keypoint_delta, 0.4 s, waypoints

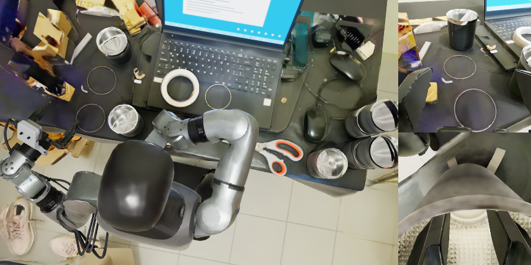R -71 970 110, 0 100 -1, -72 1 70, 32. L -343 872 142, 52 28 81, 85 -4 -53, 82. Camera 1007, 0 99 11, 100 0 0

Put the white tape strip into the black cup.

R502418501496499503503499496 L500500500504500498496500502
